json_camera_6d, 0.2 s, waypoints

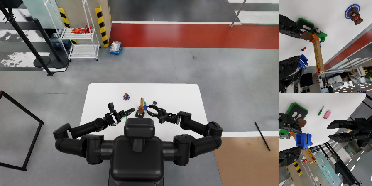R 73 138 1376, -82 -29 50, 16 -95 -28, 36. L -53 155 1364, 69 -19 70, 54 -50 -67, 50. Camera 1384, 1 -54 -84
{"right": {"position": [0.073, 0.138, 1.376], "rotation": [-0.551, 0.150, -0.821, 0.162, -0.946, -0.282], "gripper": 0.036}, "left": {"position": [-0.053, 0.155, 1.364], "rotation": [-0.478, -0.844, 0.244, 0.543, -0.502, -0.673], "gripper": 0.050}}

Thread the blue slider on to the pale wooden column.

{"right": {"position": [0.049, 0.135, 1.360], "rotation": [-0.535, 0.282, -0.796, 0.100, -0.915, -0.392], "gripper": 0.000}, "left": {"position": [-0.055, 0.155, 1.353], "rotation": [-0.506, -0.792, 0.342, 0.453, -0.581, -0.676], "gripper": 0.050}}
